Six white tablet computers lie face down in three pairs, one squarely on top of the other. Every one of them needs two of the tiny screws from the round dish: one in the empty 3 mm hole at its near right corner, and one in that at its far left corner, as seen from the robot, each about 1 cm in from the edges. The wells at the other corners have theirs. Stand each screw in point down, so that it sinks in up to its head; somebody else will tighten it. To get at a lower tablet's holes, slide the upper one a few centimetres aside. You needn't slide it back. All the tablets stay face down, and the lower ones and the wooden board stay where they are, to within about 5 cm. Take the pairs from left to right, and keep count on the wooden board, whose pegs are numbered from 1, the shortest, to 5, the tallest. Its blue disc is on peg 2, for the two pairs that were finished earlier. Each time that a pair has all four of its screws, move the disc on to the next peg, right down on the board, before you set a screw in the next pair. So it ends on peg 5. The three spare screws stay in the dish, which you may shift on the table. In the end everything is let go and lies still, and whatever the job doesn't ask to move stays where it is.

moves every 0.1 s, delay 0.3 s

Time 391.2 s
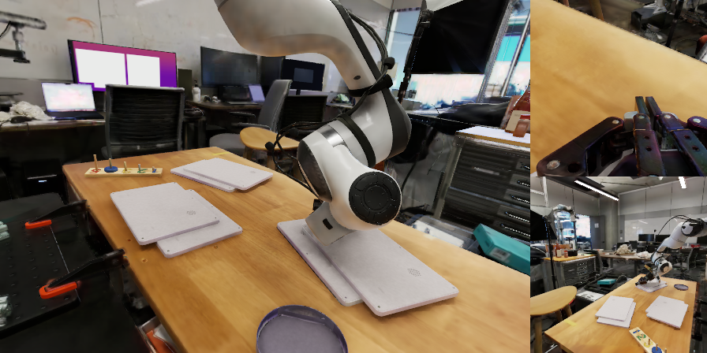C520 R554574405514547587599500484002e463457342

R500501500502500500498
R500501500502500500498
R500501500
R499502499502500500498
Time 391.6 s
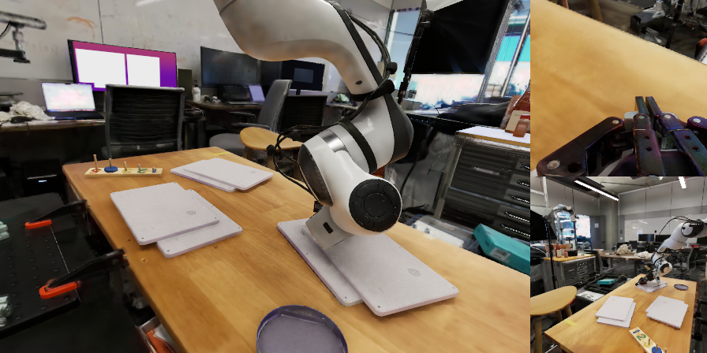C520 R555575405515546588599500484002e464458341

R499502499
R499501500
hold
hold
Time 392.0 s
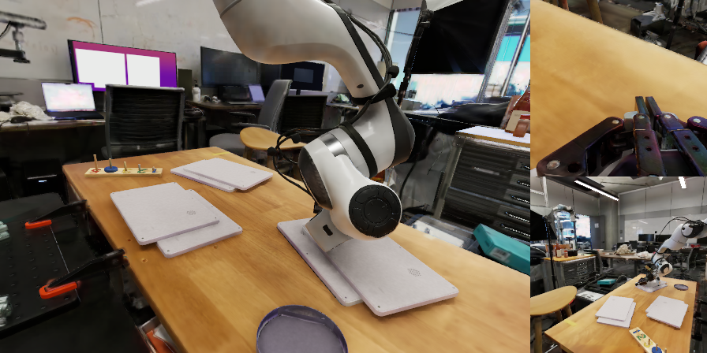C520 R554575405515544589599500484002e464459340

hold
hold
R500500500500500500527
R500500500500500500527
R500500500500500500525
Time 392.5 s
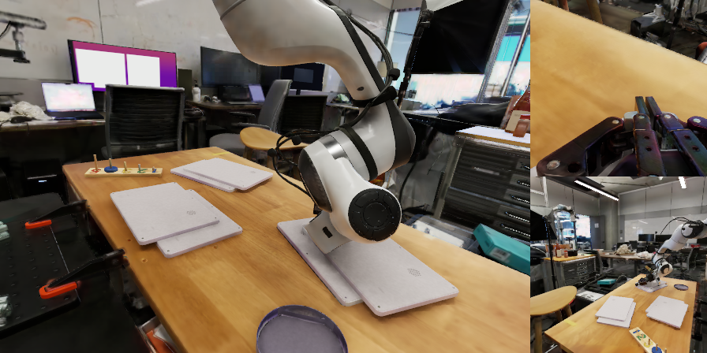C520 R555575405515543589599500484002e464459340

R500500500500500500516
R500500499500500500507
hold
hold
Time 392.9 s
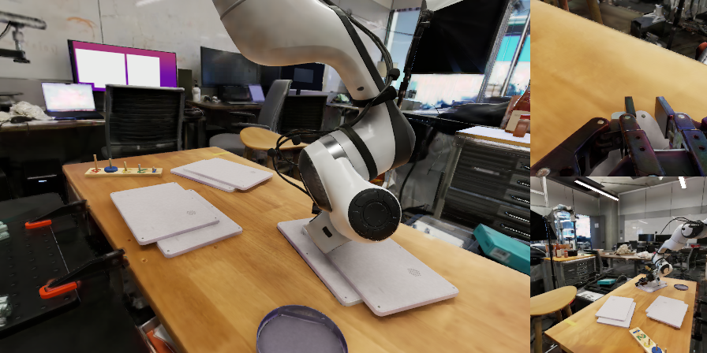C520 R554575405515543589599500484029e464459340

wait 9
R500495500
R500491500
R499485500
R499479499
R494465483494498501478
R488453466489496502478
R478448444482493504482
